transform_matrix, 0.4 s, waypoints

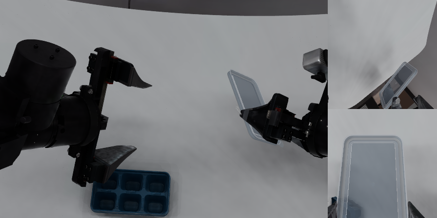R 326 -146 93, 40 66 -63, 11 -72 -69, 68. L 309 29 118, 38 -62 -68, 77 -19 61, 87. Camera 72 -24 684, 41 3 -91, 7 -100 0
right matrix: 0.910 0.112 0.399 0.326 -0.203 -0.719 0.665 -0.146 0.361 -0.686 -0.632 0.093; gripper: 0.068
left matrix: 0.504 0.774 0.383 0.309 0.760 -0.187 -0.622 0.029 -0.410 0.605 -0.682 0.118; gripper: 0.087

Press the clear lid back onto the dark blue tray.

right matrix: 0.905 -0.151 0.397 0.359 -0.424 -0.259 0.868 -0.087 -0.028 -0.954 -0.298 0.150; gripper: 0.055
left matrix: 0.857 0.398 0.327 0.366 0.376 -0.049 -0.925 0.004 -0.353 0.916 -0.192 0.150; gripper: 0.088
